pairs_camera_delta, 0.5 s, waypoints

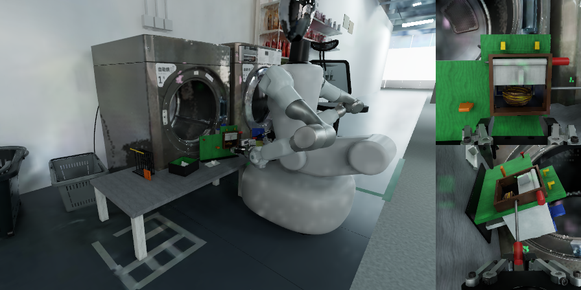R 262 -48 1558, -97 15 20, -14 -99 4, 14. L 105 18 1416, -36 -13 92, 93 -11 35, 65. Camera 758, 1 -96 -29

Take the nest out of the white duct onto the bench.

R: position x=+0 y=+0 z=+0 rotation rx=+0.7 ry=+0.3 rz=-0.4 grip=-14 | L: position x=+11 y=-1 z=+7 rotation rx=+0.5 ry=+2.1 rz=+1.2 grip=-1
